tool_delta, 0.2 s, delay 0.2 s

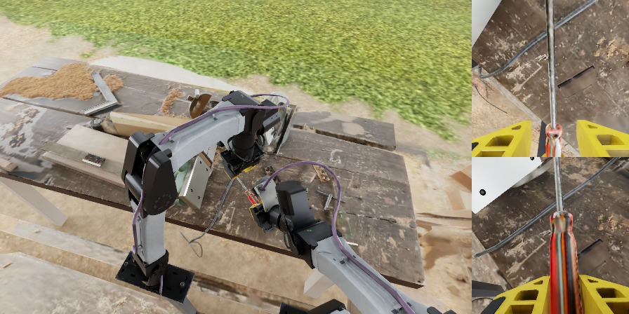R 67 643 342, -42 64 64, 83 0 55, 19. L 13 591 426, -5 100 4, 83 1 55, 32. Camera 777, 0 78 63, 100 0 0

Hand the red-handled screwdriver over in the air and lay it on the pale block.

R499500500500500500481 L488500526500500501499
